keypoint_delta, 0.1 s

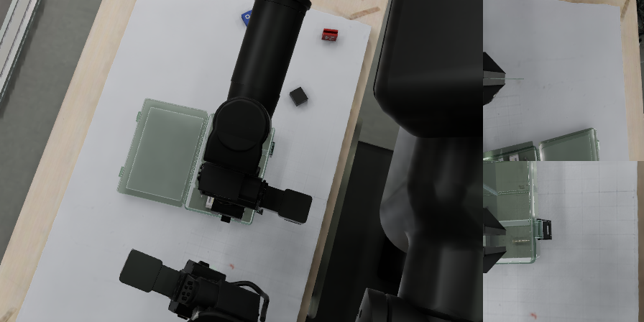R -16 1042 163, -1 100 0, -29 0 -96, 12. L -99 953 16, -34 93 14, 37 0 93, 1. Camera 1103, 0 97 23, 100 0 0

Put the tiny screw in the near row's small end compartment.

R497494510502499495497499506 L500500500499500496502500505
